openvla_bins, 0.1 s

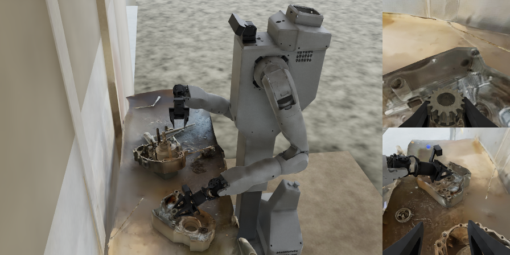R -59 -7 1825, 2 84 -55, -100 1 -2, 48. L -67 372 1637, -86 50 -7, -37 -53 77, 35. Camera 1319, 0 -83 -56

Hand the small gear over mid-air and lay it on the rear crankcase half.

128 128 128 128 128 128 137 128 130 129 128 127 128 86
